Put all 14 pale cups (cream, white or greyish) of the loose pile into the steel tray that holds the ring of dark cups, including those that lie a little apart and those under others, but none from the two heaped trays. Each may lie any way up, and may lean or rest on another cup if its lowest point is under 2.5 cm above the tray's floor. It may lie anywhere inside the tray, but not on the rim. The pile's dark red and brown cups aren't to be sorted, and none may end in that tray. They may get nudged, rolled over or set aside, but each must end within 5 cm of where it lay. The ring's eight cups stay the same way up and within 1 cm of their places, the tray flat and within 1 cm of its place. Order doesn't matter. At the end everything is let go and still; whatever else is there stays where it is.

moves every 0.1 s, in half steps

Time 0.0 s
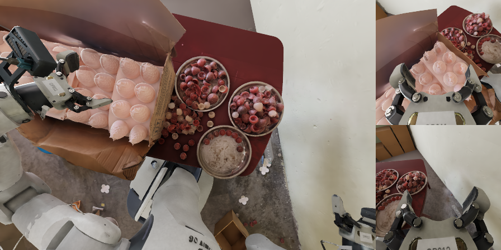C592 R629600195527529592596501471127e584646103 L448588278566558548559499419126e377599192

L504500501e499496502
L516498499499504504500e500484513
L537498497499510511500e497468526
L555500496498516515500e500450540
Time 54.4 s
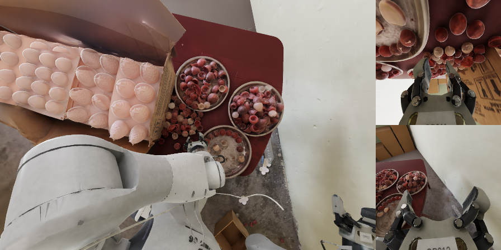C592 R629600195527529592596501471127e584646103 L509658231490594533401495485035e468539229

L498520507500500500493
L498524507500498500495
L500522506
L500518506
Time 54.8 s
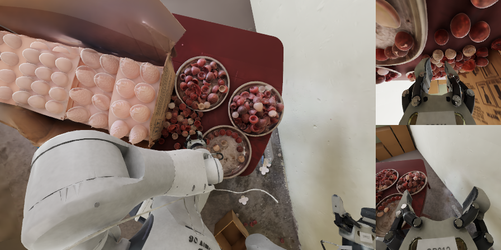C592 R629600195527529592596501471127e584646103 L508662232490594533401495484030e469542230

L500518506
L499514504
L501512504
L501512504
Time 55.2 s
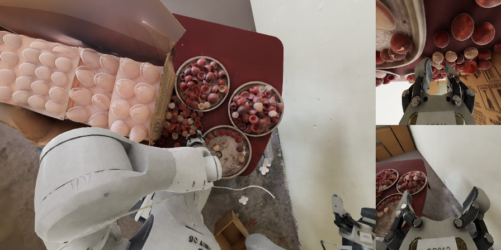C592 R629600195527529592596501471127e584646103 L508664233490594533401495484030e470543231

L501512504
L501512502
L501512504
L501510504
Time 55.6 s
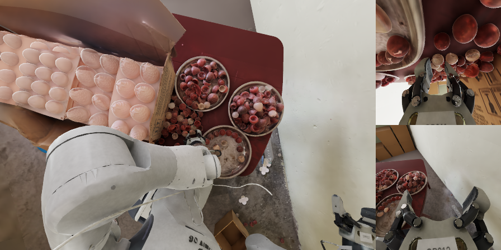C592 R629600195527529592596501471127e584646103 L508667233490594533401495484030e471545231

L501510504
L501510502
L501510502
L501510504
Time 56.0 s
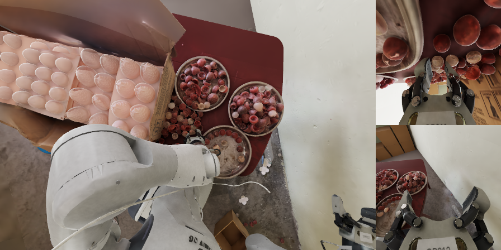C592 R629600195527529592596501471127e584646103 L508669234490594533401495484030e471547232

L501510504
L501510504
L501510504
L499510502
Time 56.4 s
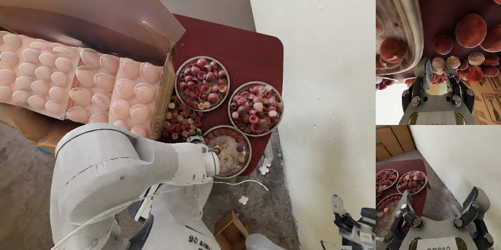C592 R629600195527529592596501471127e584646103 L508670235490594533401495484030e471548232

L500506500
Le508496493
hold
hold
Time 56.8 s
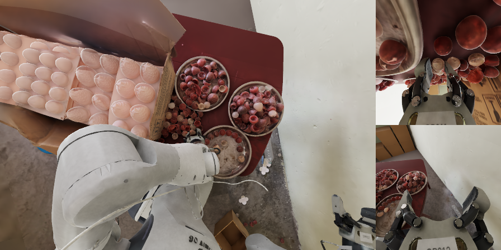C592 R629600195527529592596501471127e584646103 L508671235490594533401495485030e472547232

hold
hold
L500500500500500500494
L500500500500500500494
L498500501500500500494
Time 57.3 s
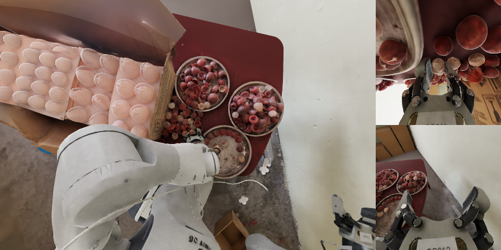C592 R629600195527529592596501471127e584646103 L508671235490594533401495484029e472548232

L500500500500500500504
hold
L501488498
L503478495
L507470494
L508468493
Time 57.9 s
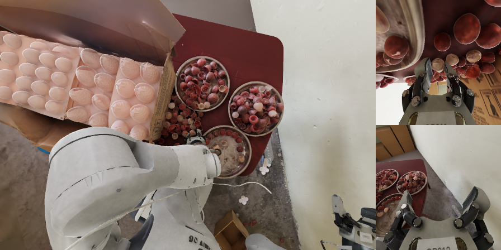C592 R629600195527529592596501471127e584646103 L508668234490594533401495484029e472545231

L508470493
L507470494
L507468494
L508466493
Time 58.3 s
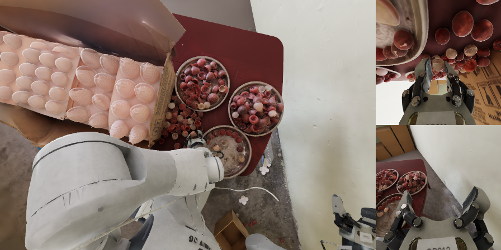C592 R629600195527529592596501471127e584646103 L509662233490594533401495484029e470541229

L509466495
L509472495
L505484496
L503492497
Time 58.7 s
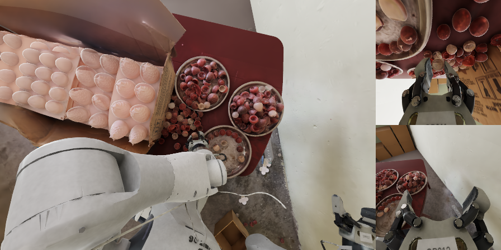C592 R629600195527529592596501471127e584646103 L510658232490594533401495484029e469538228

L502496499
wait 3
L507496489499498496500
L515496479496494493500
L517496474495492491500
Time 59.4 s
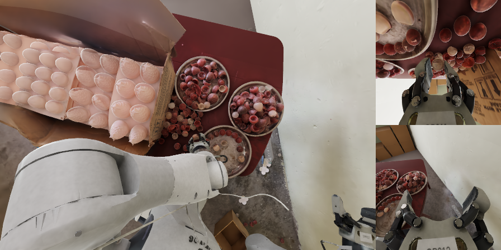C592 R629600195527529592596501471127e584646103 L512657229492595531402498481029e469538227

L516496476496494493500
L514496477496494495500
L515498474496494493500
L517500474496494493500
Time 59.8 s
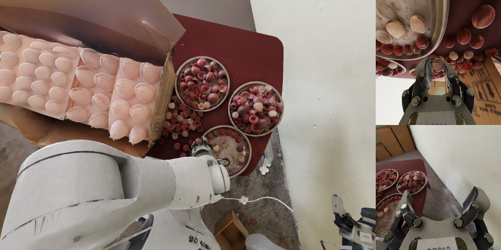C592 R629600195527529592596501471127e584646103 L515656225495596528403502476029e469537227

L513500475494494493500
L515500474494494493500
L515502473494492493500
L517502472496492493500
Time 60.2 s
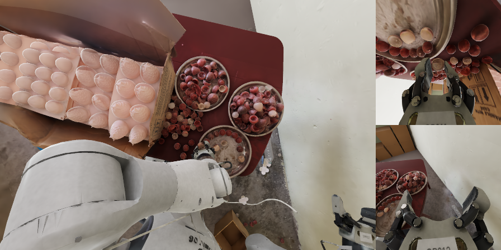C592 R629600195527529592596501471127e584646103 L518656220498597524405506471029e470538227

L513502473496494493500
L513504473494494493500
L512504471494494493500
L517504472494494493500
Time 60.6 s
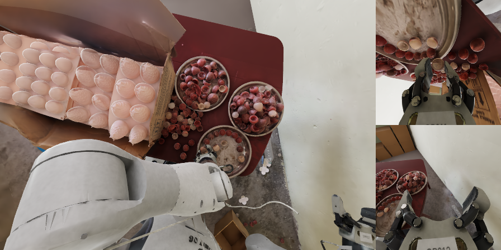C592 R629600195527529592596501471127e584646103 L520657216502598521406509466029e471538227

L513504473494494495500
L513506475496492493500
L515506474496492493500
L512508471494494493500
